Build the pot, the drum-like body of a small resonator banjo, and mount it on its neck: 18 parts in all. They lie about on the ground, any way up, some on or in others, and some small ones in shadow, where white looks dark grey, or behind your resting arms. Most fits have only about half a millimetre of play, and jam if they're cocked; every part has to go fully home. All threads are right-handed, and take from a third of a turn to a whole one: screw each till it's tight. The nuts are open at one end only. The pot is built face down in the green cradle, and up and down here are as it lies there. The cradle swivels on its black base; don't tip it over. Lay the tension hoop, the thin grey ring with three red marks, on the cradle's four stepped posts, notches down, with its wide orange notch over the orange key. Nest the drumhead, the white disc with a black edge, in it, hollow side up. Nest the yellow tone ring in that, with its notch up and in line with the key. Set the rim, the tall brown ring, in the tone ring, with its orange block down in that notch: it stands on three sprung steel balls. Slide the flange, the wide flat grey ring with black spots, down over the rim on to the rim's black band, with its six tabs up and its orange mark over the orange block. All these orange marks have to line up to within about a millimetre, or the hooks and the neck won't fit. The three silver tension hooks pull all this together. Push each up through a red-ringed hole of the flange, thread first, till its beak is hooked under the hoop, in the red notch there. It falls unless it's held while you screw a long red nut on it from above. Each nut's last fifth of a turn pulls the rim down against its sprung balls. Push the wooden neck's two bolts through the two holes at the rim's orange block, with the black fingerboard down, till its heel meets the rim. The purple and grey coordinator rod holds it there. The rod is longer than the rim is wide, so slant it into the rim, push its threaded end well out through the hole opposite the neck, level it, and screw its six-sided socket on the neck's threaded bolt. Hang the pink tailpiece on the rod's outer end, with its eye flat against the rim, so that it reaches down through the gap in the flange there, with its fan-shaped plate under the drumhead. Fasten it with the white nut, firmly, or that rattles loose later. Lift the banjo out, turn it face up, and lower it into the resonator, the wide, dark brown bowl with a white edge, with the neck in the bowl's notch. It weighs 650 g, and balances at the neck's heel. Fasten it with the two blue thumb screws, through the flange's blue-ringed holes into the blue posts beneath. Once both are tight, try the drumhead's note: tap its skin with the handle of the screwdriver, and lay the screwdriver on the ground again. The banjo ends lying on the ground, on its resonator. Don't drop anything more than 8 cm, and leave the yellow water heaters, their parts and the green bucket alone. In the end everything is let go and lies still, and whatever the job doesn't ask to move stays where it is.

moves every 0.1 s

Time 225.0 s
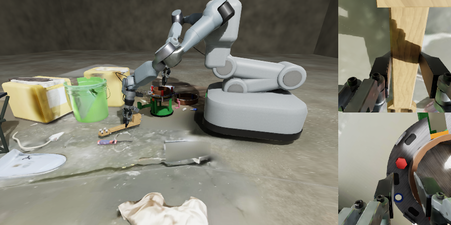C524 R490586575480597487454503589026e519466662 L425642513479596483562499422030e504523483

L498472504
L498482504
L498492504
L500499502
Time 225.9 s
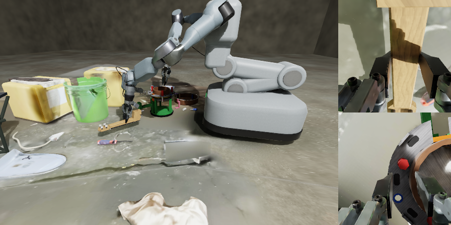C524 R491585574478596485446501584032e519464661 L426634514479596482562499422030e504520478

R516496505506474506527 L501458523
R518496505507470506520 L501450528502502500490
R519495504507468507513e497468489 L502448532502503500490
R519494504507469507500e496463484 L501449533
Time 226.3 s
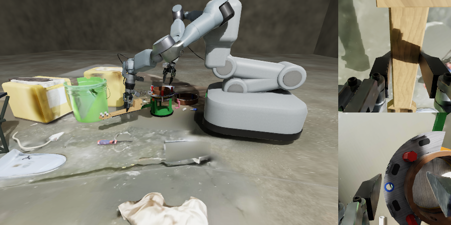C524 R497583575475595483416488553055e519456659 L427616523480597483561499421030e502515476

R519494507508469508511 L505463545
R518495507509469508511 L507476553
R519496506509469507525e496466475 L510490559501503501490
R516495506509469508520e496464471 L509496557e486495535
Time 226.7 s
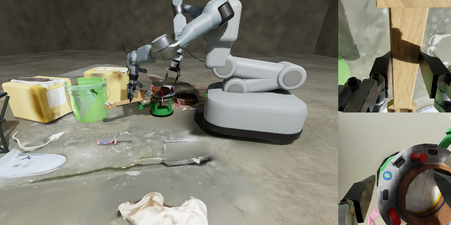C524 R503580575471594481404473509075e518443652 L430608544479597485560501420030e498514485

R508497509509469509513 L511503551e487494535
R503499509509470509500 L510505545
R494502511510471509515 L510513526
R488504511510470509515 L510519512
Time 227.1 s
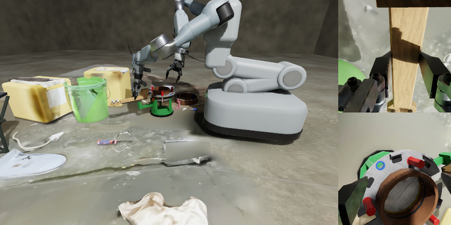C524 R504580577469592478412463469086e517434642 L434610560478597486559502419030e495514496

R483504512511470510515e499492488 L506515500e498497505
R481504513511471510507e500497496 L503506500e495492503
R482505511510473510500 L497498500
R482505511511472510500 L497497500
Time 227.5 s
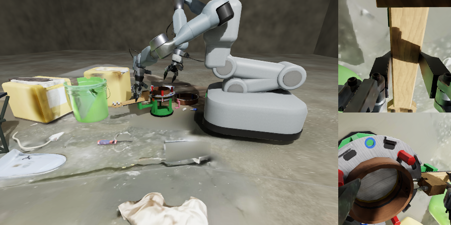C524 R498582580465591476445460427101e516430634 L435614559478596485559501420030e494513497

R481504511511471511500e498496487
R479503512511471511500e499500496 Le495491501
R481505513511473511500 Le494490502
R482505511512472511500 L497498499
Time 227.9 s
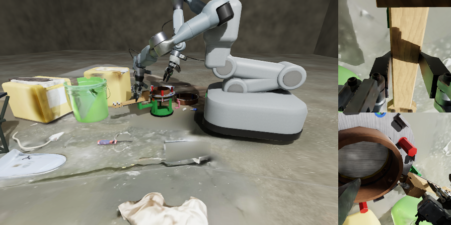C524 R491583583462589474488467406101e515429628 L436614559479596485560501420030e493511497

R482504511512472511500e498505501 L498499500
R480504511512473512500e498507508
R481505510512473512500
R482505510512473511500 Le495491502
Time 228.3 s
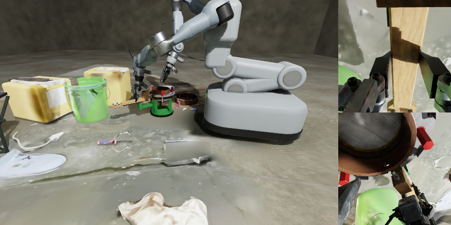C524 R484584586458586472533486407101e514431627 L436614559479597485560501420030e493511497

R484504509511476510500e498506505 Le494489502
R485504509510479509500e498507508 L497498499
R492503506505489505500
R496501504502498502500
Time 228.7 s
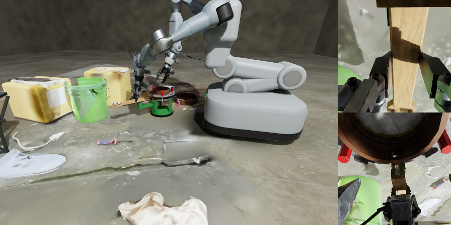C524 R479585588456585471554500416101e514432628 L435614559478596485559500420030e491508497

hold
hold
hold
hold
L503500502
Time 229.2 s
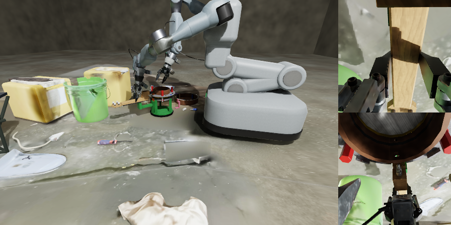C524 R479585588455585472554500416101e514432628 L435614559478596485560501420030e491508497

L505499503
L505499503
L506501504
L506502504e497494503
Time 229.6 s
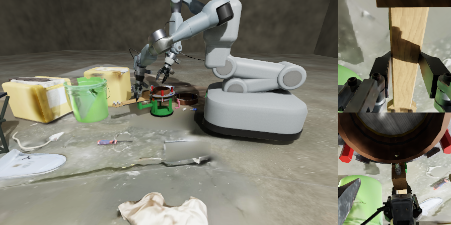C524 R479585588455585471554500416101e514432628 L437614561478596485560501420030e491508498

L506502503e496492503
L503501502
L503501503
L504502503
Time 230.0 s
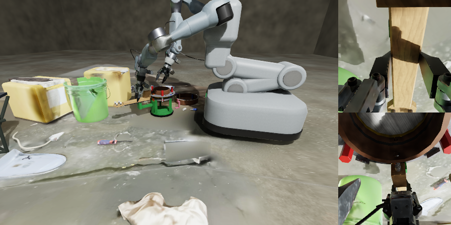C524 R479585588455585471554500416101e514432628 L438614562478596485560501420030e490506499

L503502501
L502501500
hold
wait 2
L503501501
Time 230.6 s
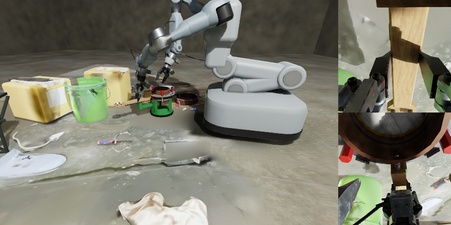C524 R479585588455585471554500416101e514432628 L439614562478596485560501420030e490507499

L504501502
L505501503
L506500504
L506500504
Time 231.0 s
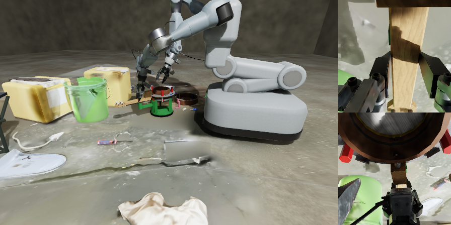C524 R479585588455585471554500416101e514432628 L440614563478596485560501420030e490507499

L506500504e496493504
L504500503e496493504
hold
hold
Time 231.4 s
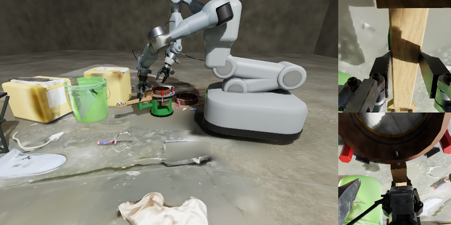C524 R479585588455585471554500416101e514432628 L442615564478596485560501420030e490505500

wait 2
L501500501
L503500503
L505500504
L505500504
L505501503
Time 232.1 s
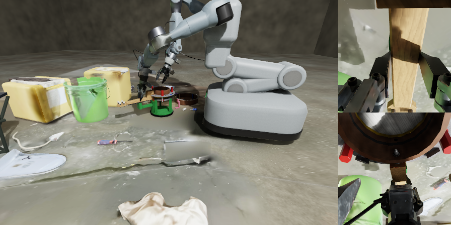C524 R479585588455585471554500416101e514432628 L443614565478596485560501420030e490505500

L505501504e497495504
L506501504e497494504
L504499503
L502500501
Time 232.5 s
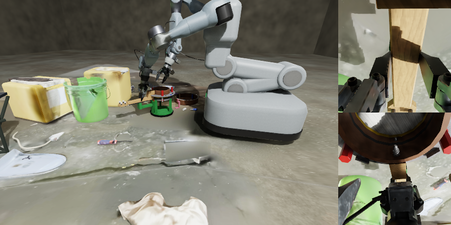C524 R479585588455585471554500416101e514432628 L445615566478596485560501420030e489504501

hold
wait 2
L501500500500500499514
L501500500500500499514
L500500500500500499512
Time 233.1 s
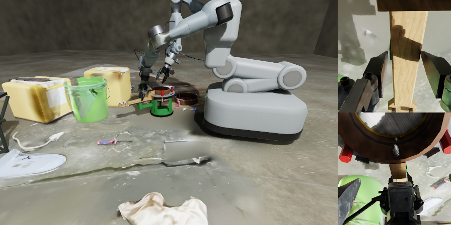C524 R479585588455585471554500416101e514432628 L445614567479597485559500419040e489504501

hold
hold
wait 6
R501505515496509497495 L503488502
R502509530492517495495 L506476504
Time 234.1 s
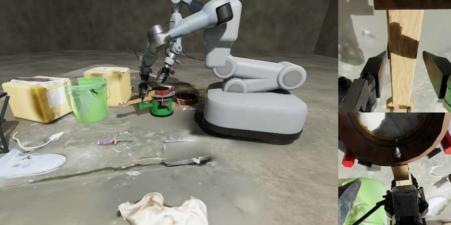C524 R479586592455585472548496412099e515434634 L446612566480597484560499420042e488502501

R502513545489525493491e519523576 L506468507
R502514550488529492491e528526583 L506468507
R502515551487531492491 L503481504
R502514548487529493493 L500493502e495486501
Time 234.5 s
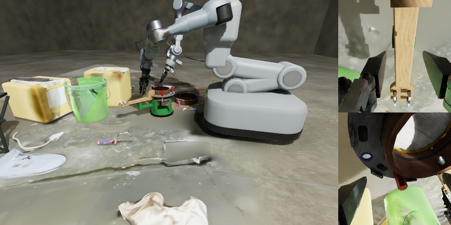C524 R480592611454585475509477403088e524443661 L448603569480597485560500420042e487497500

R502514550487529493500 Le496488502
R502515553487530493500 L498499498
R502515553487530493491e541522544
R501515552487530494495e543523540
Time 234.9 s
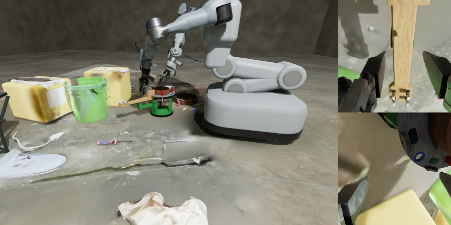C524 R482598632454586479466461415081e538451679 L448603568479597485560500420042e486495500

R500513551487530495491
R500513551487530495491 Le497492503
R500514552487530495491 Le497490503
R500514553487530495491 L498498499
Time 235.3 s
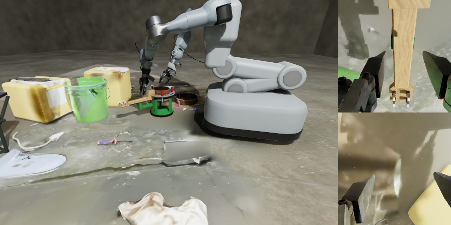C524 R483603649453587482435453441072e551457689 L448603569480597485560500420042e485493501

R506515551487530496491e538522519
R511516548487530497494e539523517
R521519545487530496494
R525520542487530496500
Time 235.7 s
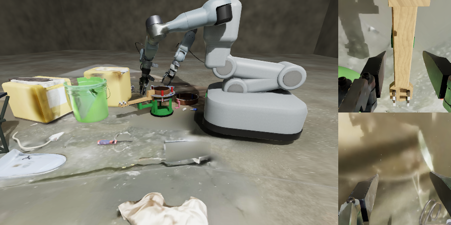C524 R489611670452587486414451489062e567466696 L448602568479597485559500420042e485492501

R527520541487530497500
R529521541487530497500 Le498493503
R529521541487530497500e531518505 Le498493503
R529520542487529498500e528517504 L498500500
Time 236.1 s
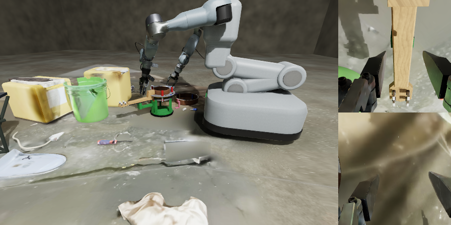C524 R500619685451587490417457536061e577473698 L448602568479597485559500420042e485491501

R529520542487530498500
R530521543487530498500
R530521542487530499500
R532522544487529498500
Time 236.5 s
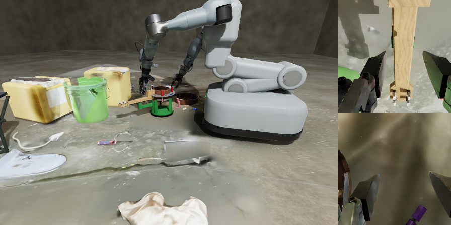C524 R511627700450586493441471575061e582478699 L448602568479597485559500420042e484491502

R532522543487529498500
R531521544488529499500e509519498
R531521542488529500500e509521497
R532520544487530500500 Le499494502
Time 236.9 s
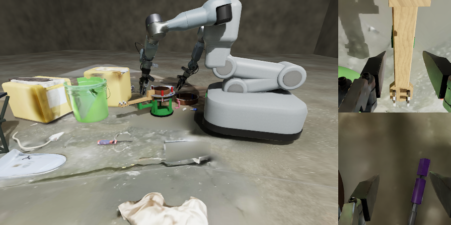C524 R521634714449586497473487595061e585484698 L448603568479597485559500420042e485491502

R529519540489526499500 Le498494502
R523516535491522499500 L498498499
R513509521496512500500 L499498500
R506503510
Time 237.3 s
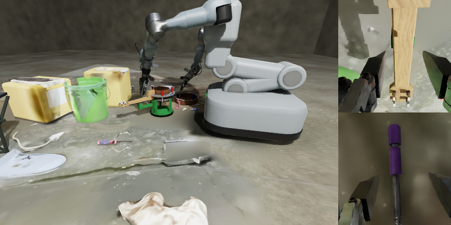C524 R531641727450587501502501600061e585491697 L448603568479597485559500420042e484489502

R499499502
R498499502
R498499502
R498499502
R498499502
R498499502
hold
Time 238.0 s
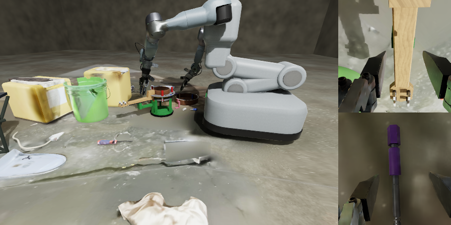C524 R530641727450586501503500600061e584492697 L448603569479597485559500420042e484489502

hold
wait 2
R496509495500500499480
R492519490500500498480
R490522489499500499485
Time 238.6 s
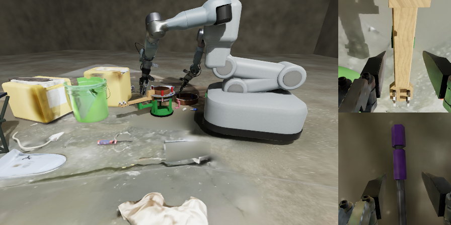C524 R528645724450587501503501600043e582495695 L448602569479597485559500420042e484489502

R492519496500500499495
R495515502
R494513501
R498508501500500500460
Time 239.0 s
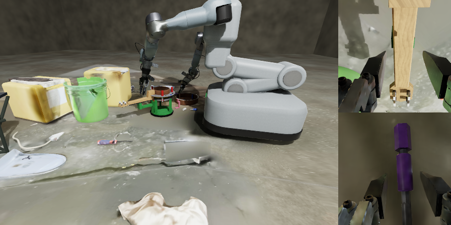C524 R525651724451587501503500600035e578501693 L448602569479597485559500420042e484489502

R501503501500500500460
R502500501500500500471
R500500499500500500483
R500500499500500500483
R501500500499500500483
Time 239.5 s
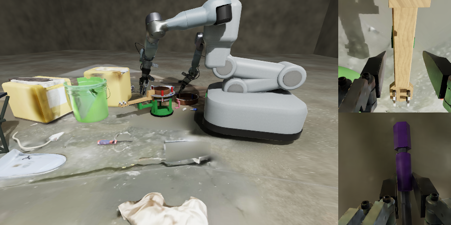C524 R525651724451587501503500600018e578502693 L448602569479597485559500420042e484489502

R501494500
R501488500
R500482500
R500479499
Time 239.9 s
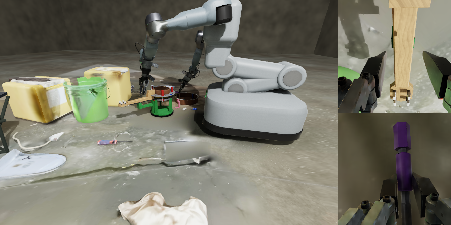C524 R525646724451587501503500600018e580497695 L448602569479597485559500420042e484489502

R500476499
R500474499e521476508
R500484498e516485505
R497493498
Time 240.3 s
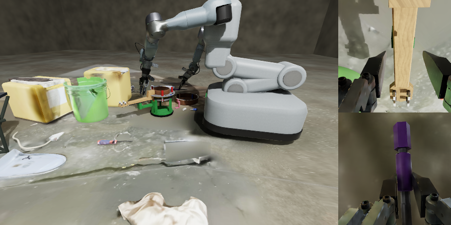C524 R525639725450587501503500600018e585490697 L448602569479597485559500420042e484489502

R500500497
hold
hold
R497495489500499500490 L506493493508496498516
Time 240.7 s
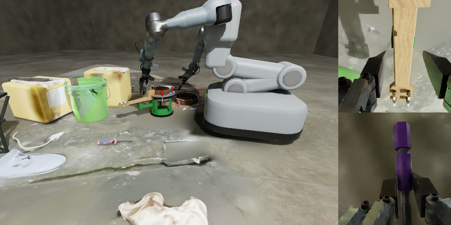C524 R525638724451587501503500600018e586489697 L448602568480597487560501420044e485489499

R493490478500497500490 L513486487515491495516
R487483462499495502490 L518479479521486493533
R484478454499494502490 L524476482525486492525
R484476447498494502490 L526476483526485491517
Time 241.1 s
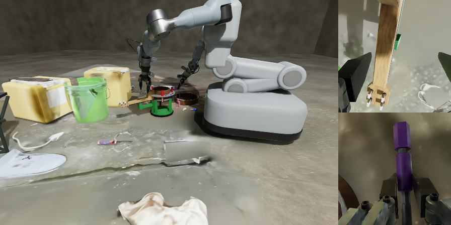C524 R521633713450586499497500600018e589484698 L454595561488599509573515434075e491489475

R481474445498494503490 L528478488526485491505
R481474445498493503490 L532485498526485492500
R480474445498493503490e518492500 L534491504526485492500
R480473446498493503490e517494499 L540496513526485491508
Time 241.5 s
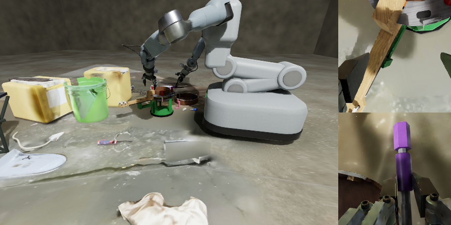C524 R514622690447584492487501599018e596479699 L467588561493587548589527464081e510493449

R482474446498493503490 L539498516525485491508
R483474446499493503490 L542500517525485491509
R482473446499493503490 L541501516525485490505e539515478
R481473446498493503490 L543502515525485490506e535516483
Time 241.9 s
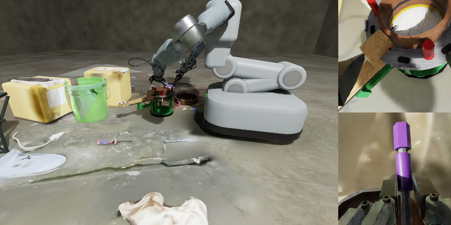C524 R508613669445583486478502597018e598477699 L481586569488565575597524495090e525498439

R481473447499493503490 L541502516525484490505
R482473447499493503490 L543503515525485490507
R481473444498493503490 L543503515524485490505
R481473446499493503490 L539505512521486490506
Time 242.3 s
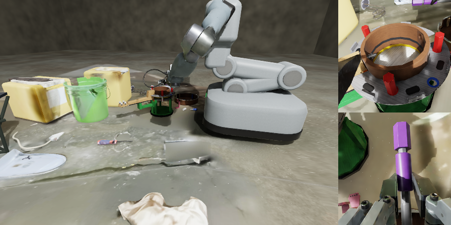C524 R502604652444581481470502595018e597477699 L494584575477539589597512520097e534504436

R481473446499493503490e493510500 L535506511519488491500
R482472446499492503490e491512499 L519506505510493495500
R483473446498493502490 L509507500502499498500
R483474446499493502490 L498501499
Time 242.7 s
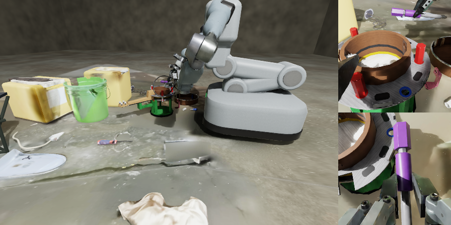C524 R495593629444579475460501592018e591482699 L503586579470526592595500531100e538511438

R482473446499493503490 L498501499
R482472446499492503490
R482473448499492503490
R480474448499493503490e473521493
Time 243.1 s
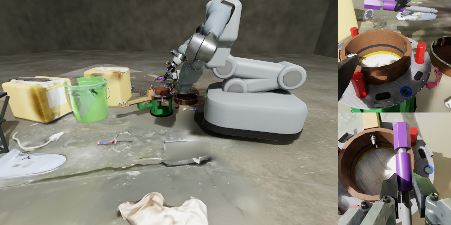C524 R489584611444577469452501588018e582486698 L503586579470526592595500531100e538511438

R480477448499493503490e470524491
R476498453498492503490
R472519461499492503490
R477536480500495502490
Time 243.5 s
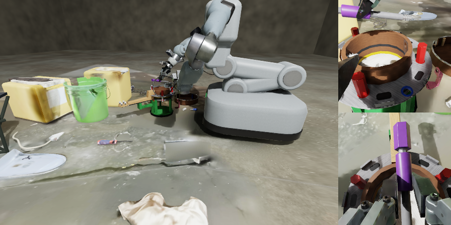C524 R478584591445574461442500582018e567497692 L502586578470526592595500531100e538511438

R487542490
R497539499
R501531499500499499490
R502517500
